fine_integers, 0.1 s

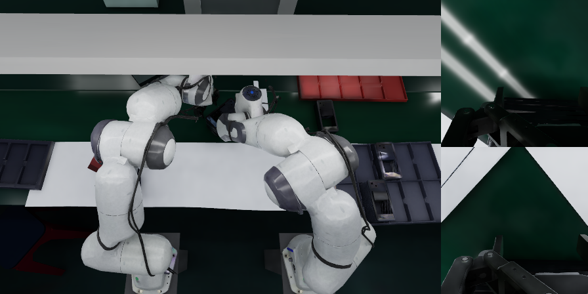R 533 -44 36, 6 7 -100, -74 67 0, 85. L 627 97 43, -7 -7 -99, 75 -66 -1, 86. Camera 2 39 1184, 36 0 -93, 1 -100 0
53260,-4366,3593,-12453,27979,570,8478,62658,9712,4308,28302,12728,-1472,8574

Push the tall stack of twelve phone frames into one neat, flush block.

54558,-3189,3080,-11577,28258,487,8478,63094,8158,2934,28701,11731,-1674,8519
